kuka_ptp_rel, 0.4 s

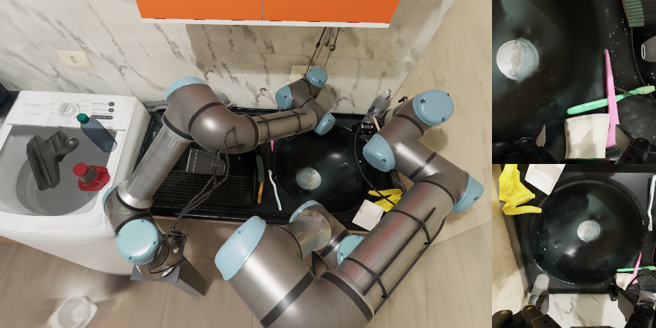R joints 45 -129 128 -109 -71 -42, 370 -367 348, 45 1 -89, -1 100 0, 87. L joints 39 -43 67 -110 -80 -44, 613 -159 82, 10 16 -98, 11 98 17, 88. Camera -184 -7 1039, 51 3 -86, 7 -100 1

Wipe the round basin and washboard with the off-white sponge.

R: GRIP(87.2)
L: PTP_REL {A1 0.77, A2 1.57, A3 -2.87, A4 1.64, A5 1.03, A6 1.85}
L: GRIP(87.4)
